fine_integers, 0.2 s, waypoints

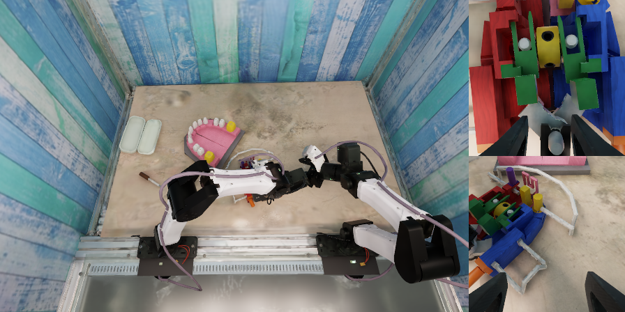R 250 -156 101, 43 72 -55, 86 -51 0, 59. L 193 -23 52, 40 12 -91, 28 -96 0, 34. Camera -176 59 924, 50 1 -86, -1 -100 -2
24956,-15619,10130,-21017,-11954,-11355,5933,19299,-2312,5231,-29801,-4202,-6495,3386

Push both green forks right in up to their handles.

24954,-15617,10130,-21024,-11947,-11330,5972,19480,-2824,5151,-29844,-4078,-6508,3460
